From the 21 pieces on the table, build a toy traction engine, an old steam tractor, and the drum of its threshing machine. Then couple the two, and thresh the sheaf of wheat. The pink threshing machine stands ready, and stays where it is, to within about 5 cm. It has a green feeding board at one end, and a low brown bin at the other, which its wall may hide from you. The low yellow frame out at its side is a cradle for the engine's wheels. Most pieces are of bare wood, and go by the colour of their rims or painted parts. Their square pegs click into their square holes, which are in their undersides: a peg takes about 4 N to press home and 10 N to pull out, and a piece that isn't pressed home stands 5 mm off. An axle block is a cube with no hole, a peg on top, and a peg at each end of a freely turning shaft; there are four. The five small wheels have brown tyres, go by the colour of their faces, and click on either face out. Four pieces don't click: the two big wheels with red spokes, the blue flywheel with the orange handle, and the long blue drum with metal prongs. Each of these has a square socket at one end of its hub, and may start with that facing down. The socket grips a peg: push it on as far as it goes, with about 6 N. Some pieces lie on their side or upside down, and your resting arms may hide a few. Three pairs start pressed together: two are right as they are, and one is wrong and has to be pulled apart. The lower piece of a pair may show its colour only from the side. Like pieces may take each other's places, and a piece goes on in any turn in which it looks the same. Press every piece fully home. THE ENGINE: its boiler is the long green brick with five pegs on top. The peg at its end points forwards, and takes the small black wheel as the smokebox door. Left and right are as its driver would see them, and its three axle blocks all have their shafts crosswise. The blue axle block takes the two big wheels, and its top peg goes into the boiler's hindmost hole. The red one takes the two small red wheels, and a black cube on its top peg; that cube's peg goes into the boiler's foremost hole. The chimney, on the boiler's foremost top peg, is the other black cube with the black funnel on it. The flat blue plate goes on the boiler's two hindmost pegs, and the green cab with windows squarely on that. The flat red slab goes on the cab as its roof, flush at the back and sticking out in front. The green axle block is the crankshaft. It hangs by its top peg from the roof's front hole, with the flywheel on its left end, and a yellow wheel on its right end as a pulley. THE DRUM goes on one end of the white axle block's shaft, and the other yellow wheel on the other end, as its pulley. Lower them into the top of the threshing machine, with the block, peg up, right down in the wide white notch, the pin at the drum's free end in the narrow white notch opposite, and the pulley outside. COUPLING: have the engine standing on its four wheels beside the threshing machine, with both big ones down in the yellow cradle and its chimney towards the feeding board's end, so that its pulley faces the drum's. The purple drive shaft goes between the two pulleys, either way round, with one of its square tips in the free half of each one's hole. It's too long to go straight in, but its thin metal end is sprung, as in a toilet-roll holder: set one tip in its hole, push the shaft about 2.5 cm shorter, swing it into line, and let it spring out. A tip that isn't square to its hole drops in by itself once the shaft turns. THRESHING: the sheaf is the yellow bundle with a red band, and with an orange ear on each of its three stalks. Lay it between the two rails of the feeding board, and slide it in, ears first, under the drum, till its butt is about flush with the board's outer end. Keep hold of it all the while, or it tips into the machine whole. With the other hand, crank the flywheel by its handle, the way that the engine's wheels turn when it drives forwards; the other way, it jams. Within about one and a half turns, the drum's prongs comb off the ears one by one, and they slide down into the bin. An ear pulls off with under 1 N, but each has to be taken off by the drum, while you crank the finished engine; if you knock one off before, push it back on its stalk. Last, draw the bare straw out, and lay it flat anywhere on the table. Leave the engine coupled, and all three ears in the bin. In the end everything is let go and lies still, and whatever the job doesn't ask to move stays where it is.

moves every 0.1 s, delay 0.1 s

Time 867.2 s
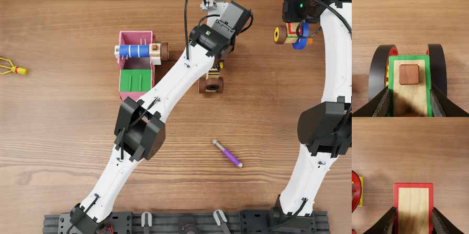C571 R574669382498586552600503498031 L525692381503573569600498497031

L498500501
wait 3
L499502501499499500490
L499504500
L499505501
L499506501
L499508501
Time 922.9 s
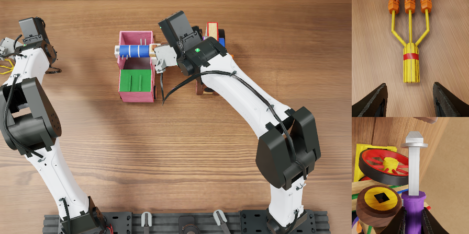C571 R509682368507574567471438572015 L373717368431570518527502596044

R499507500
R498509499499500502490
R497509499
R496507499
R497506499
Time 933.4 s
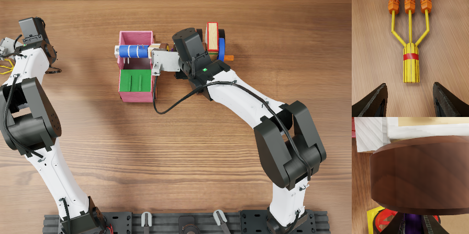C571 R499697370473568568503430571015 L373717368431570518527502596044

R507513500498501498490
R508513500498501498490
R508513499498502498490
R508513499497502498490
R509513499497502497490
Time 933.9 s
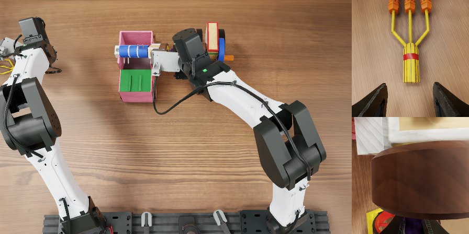C571 R498697370472567568503429571015 L373717368431570518527502596044

R509513500498502497490
R508512500498502498490
R509513500497502497490
R509513499497502497490
R508512500498502498490
R508512500498502498490
R509513500497502497490
R507507500499501499490
R505500502500500500490
R505502501 L513494504504503493500
R505502501 L525487509508505487500
R505502501 L536482510511507482500
R506502501 L541482510513507479500
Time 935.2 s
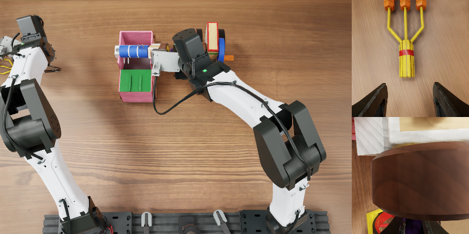C571 R498697370472567569503429571015 L376714369435573523529496596044

R506502501 L546488507511507476500
R505501501 L552496504509508475500
R503501500 L556499502508509474500
R503501500 L558498500508509473500
R503501500 L543502500505507480500
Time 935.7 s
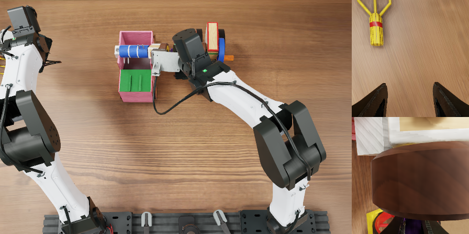C571 R498697370472567569503429571015 L390704372458581540532471590044

R503501500 L543501498504507480500
R503501500 L547501495503507479500
R503501500 L541503495502506482500
R503501500 L544498495503507481500
R503501500 L548497493503508479500
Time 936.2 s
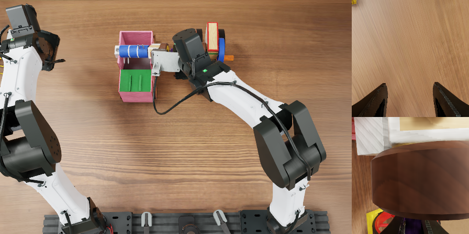C571 R498697370472567569503429571015 L403698373478584550529456585044

R503501500 L542501492501507482500
R503501500 L546498492502507480500
R503501500 L549498490502508478500
R502501500 L543501490500507481500
R502500500 L545498489500507480500
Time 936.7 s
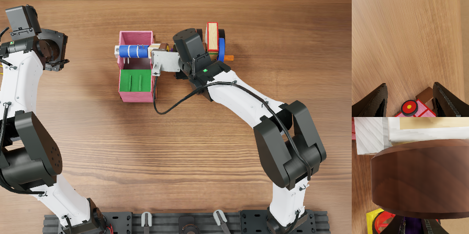C571 R498697370471567568503429571015 L416692371499582557524445580044

R502501500 L549497487500508479500
R502501500 L543499487500507481500
L546497486500508480500
L548496484499509478500
L543498486499508481500
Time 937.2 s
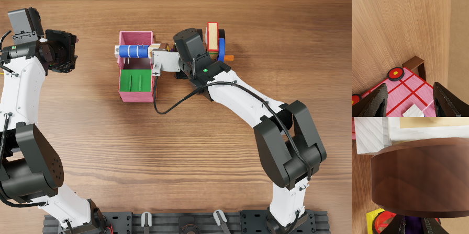C571 R499697370471567568503429571015 L429687368519578560517437576044

L545497486499509480500
L549497484499509478500
L543499485498508480500
L546499484497509479500
L546499484497509480500
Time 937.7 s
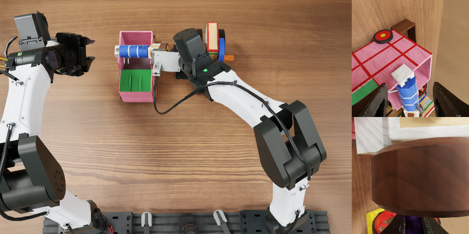C571 R499697370471567568503429571015 L443682364539570560509432573044

L545501484497509481500
L541506489496508484500
L535512494496506487500
L530516496495505490500
L526519495494504492500
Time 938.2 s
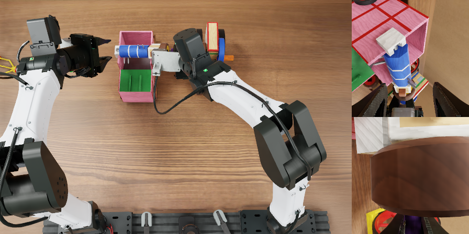C571 R499697370471567568503429571015 L455679362553561559503429571044

L522520496494504493500
L519522496493504494500
L518523495493504494500
L518525496493503495500
L518527496492504495500
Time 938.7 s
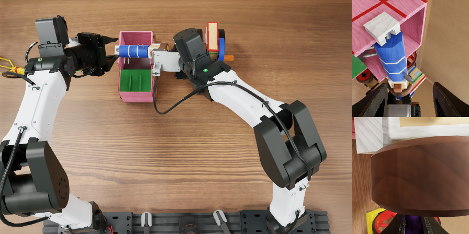C571 R499697370471567568503429571015 L460678363557558559501428570044

L517528495492503495500
L513527496492503496500
L511525494492503496500
L510525494492503496500
L510524494493503496500
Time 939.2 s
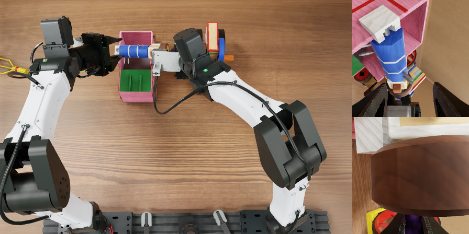C571 R499697370471567568503429571015 L462679364558557558500428570044

L510524494493503497500
L508520495494503497500
L505510497496502498500
L503503498
L501501499
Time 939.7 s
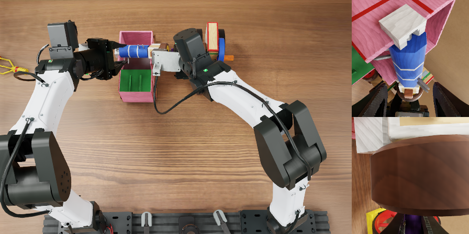C571 R499697370471567568503429571015 L464685362561559553500433574044

hold
hold
hold
hold
hold
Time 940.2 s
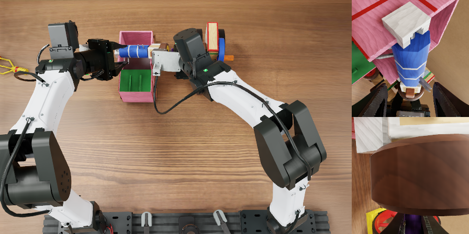C571 R499697370471567568503429571015 L465685362561559552500434575044

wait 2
L502502503
L505504506
L507506508501501500500
L507506510
L507505511
L507503511
L507501511
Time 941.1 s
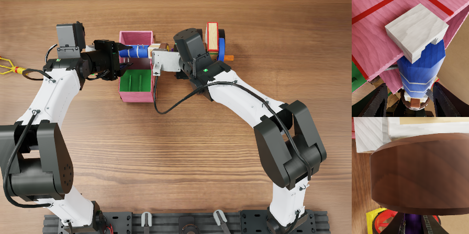C571 R499697370471567568503429571015 L468689364563559550501434576044

L505500511
L504501511
L504503511
L505504511
L505505510
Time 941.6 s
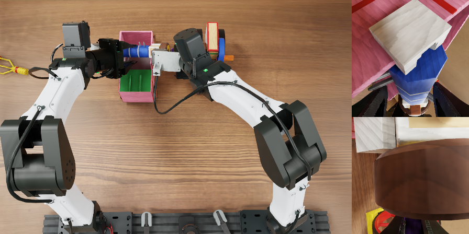C571 R499697370471567568503429571015 L471690366564558551501433575044

L504504509
L501502508
L500501507501498502500
L499501507501498502500
L499501506501498502500
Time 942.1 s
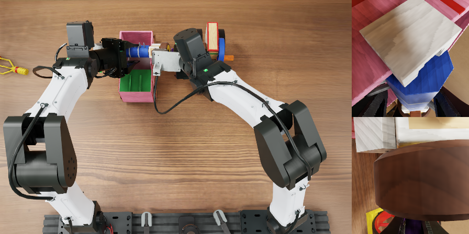C571 R499697370471567568503429571015 L472691367564558551501434575044

L498500506501498502500
L498500505
L498499505
L498497504
L498497503
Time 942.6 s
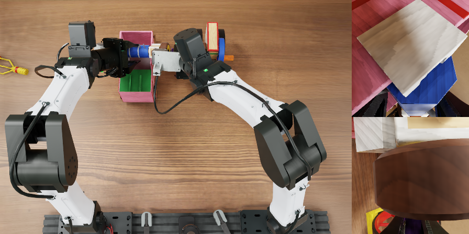C571 R499697370471567568503429571015 L472692367563559551501434575044

L498496502
L499496502
L499496501
L500496501
L500497500
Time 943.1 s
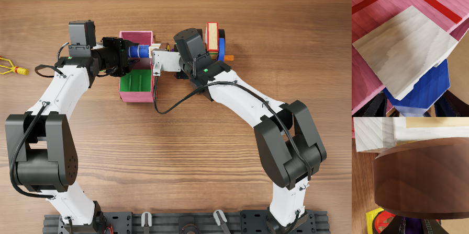C571 R499697370471567568503429571015 L472692368562559552501433575044

L500497500
L500498500
L501498499
L501498499
L501498499
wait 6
L501499499501501500460
L500499500501501500460
L500501498500501500466
L500501499500501500467
L501500498500501500467
hold
hold
hold
hold
L498499500499500498490
L496498501498499496490
L497497502497499495490
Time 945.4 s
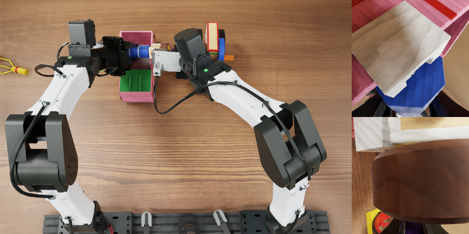C571 R499697370471567568503429571015 L472691368562558552501433574034

L496497502496499494490
L496496503496498493490
L496497503496497492490
L496499504496496493490
L496499505496495493490
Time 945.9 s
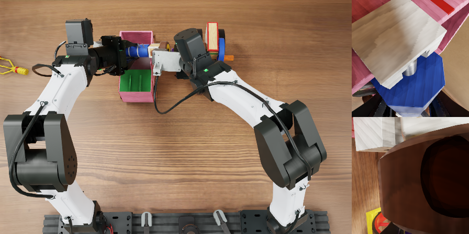C571 R499697370471567568503429571015 L472690368566556551498434575034

L495500505496495494490
L495501504496494494490
L494503504497495495490
L495505502497496496490
L495507500496497497490
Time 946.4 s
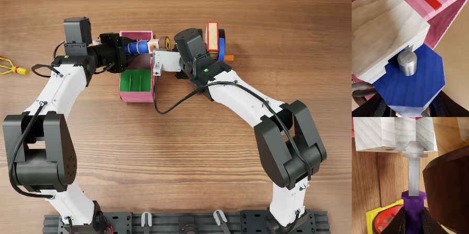C571 R499697370471567568503429571015 L472687370567552553492435575034

L495508500496497498490
L495508500496497499490
L495508500497498499490
L497508499497498499490
L498508499
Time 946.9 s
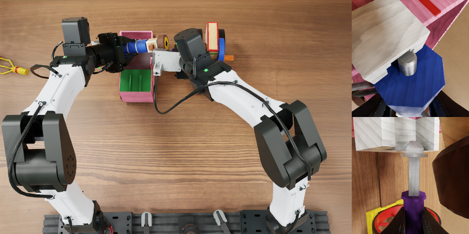C571 R499697370471567568503429571015 L471688370567552553489436576034

L500506499
L500504500
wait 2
R501498498500501498490
R501497497500503497490
R502497496500506497490
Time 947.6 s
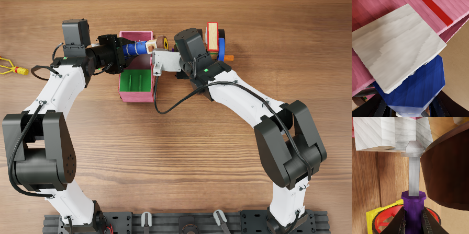C571 R499697370472567568503429571015 L471689369567552553488438577034

R501497495500508498490
R500497494501510499490
R500497493501510500490
R500497493501511500490
R500496493500511500490
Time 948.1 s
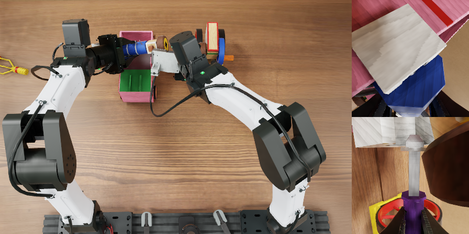C571 R500697369479567571508429570015 L471689369567552553488438577034

R500496492500511501490
R499496493500511501490
R499496493501511501490
R499495493501511501490
R499495494500511501490
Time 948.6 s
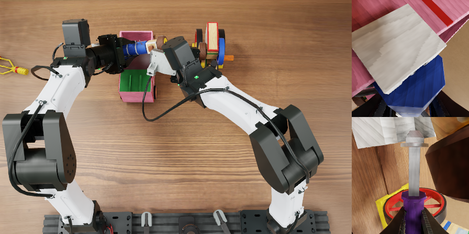C571 R501697367489567573517429568015 L471689369567552553488438577034

R500495494500511501490
R500495495501511501490
R493479503507512506490
R493466507510514508490
R493464509511514509490
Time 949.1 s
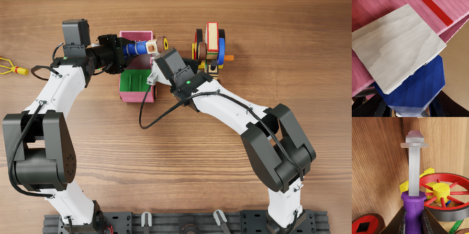C571 R504706360502574567517434573015 L471689369567552553488438577034

R493462510512513510490
R493459510513511511490
R492459507512508511490
R492460503512506510490
R491460500511505510490
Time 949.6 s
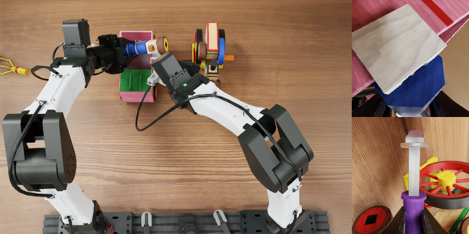C571 R506707358509574567523433571015 L471689369567552553488438577034

R490456500512504511490
R488449502513502512490
R489447503513501512490
R487446504513500512490
R487446503513499512490
